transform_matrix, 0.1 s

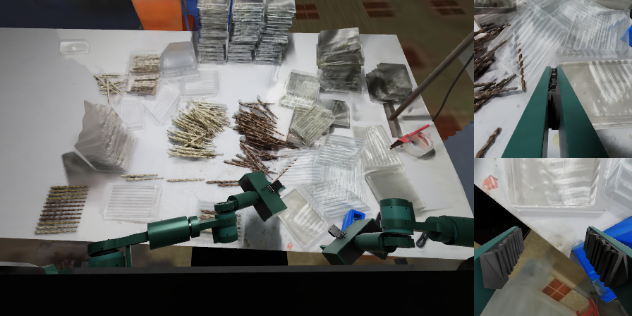R 150 -304 83, 12 9 -99, 60 -80 0, 60. L 329 -153 102, 38 -65 -66, -86 -51 0, 0. Base. Camera 59 1 874, 46 0 -89, -1 -100 -1
right matrix: 0.793 0.598 0.118 0.150 0.591 -0.802 0.089 -0.304 0.148 -0.001 -0.989 0.083; gripper: 0.060
left matrix: 0.340 -0.860 0.381 0.329 -0.566 -0.511 -0.647 -0.153 0.751 0.004 -0.660 0.102; gripper: 0.000
base: 0.000 0.000 0.000

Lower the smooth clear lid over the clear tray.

right matrix: 0.793 0.597 0.119 0.150 0.590 -0.802 0.088 -0.304 0.148 0.001 -0.989 0.083
left matrix: 0.333 -0.861 0.385 0.333 -0.573 -0.509 -0.642 -0.148 0.749 -0.007 -0.663 0.090
